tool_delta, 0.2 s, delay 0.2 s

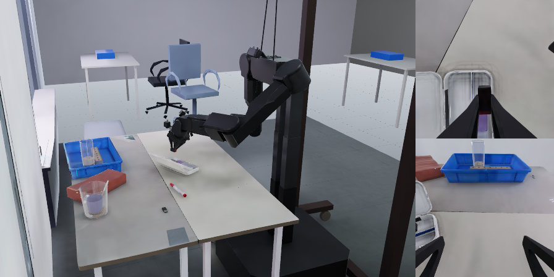R -182 701 1972, -88 36 -33, -36 -2 93, 99. L -169 722 1831, -31 91 28, 67 0 74, 14. Camera 797, 0 34 94, 100 0 0

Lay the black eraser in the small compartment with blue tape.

R500500500500500500500 L497499510499500500486
